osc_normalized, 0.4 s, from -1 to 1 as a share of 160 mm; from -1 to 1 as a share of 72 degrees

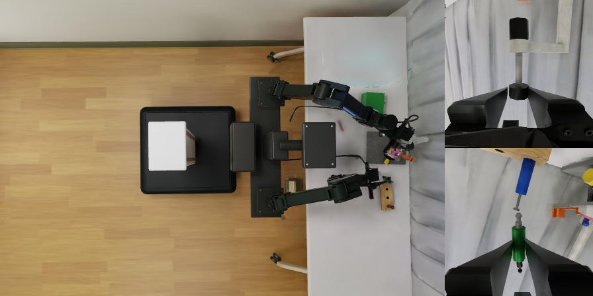R 509 -145 128, 100 3 -6, -4 96 -26, 17. L 545 6 284, 81 -56 -18, 57 82 0, 30. Camera -266 -50 1983, 2 2 -100, 100 1 2

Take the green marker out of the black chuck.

[0.063, -0.226, -0.091, 0.105, -0.006, -0.191, 0.95, 0.000, 0.000, 0.000, 0.000, 0.000, 0.000, 0.62]
